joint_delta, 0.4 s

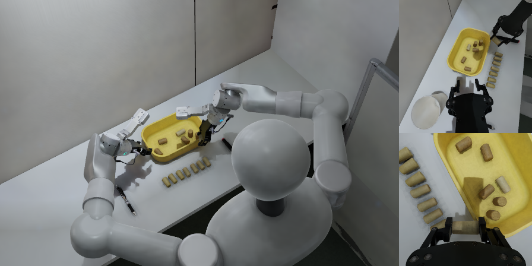R joints 91 36 -97 -83 62 58 27, 516 -87 100, 22 28 -93, 89 -45 7, 38. L joints -95 42 106 -73 -66 29 -42, 569 129 133, 28 -58 -77, -90 -43 0, 47. Camera -460 494 1695, 51 -30 -81, -51 -86 0

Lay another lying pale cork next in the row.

R580484331486347345721494 L500500500500500500500499
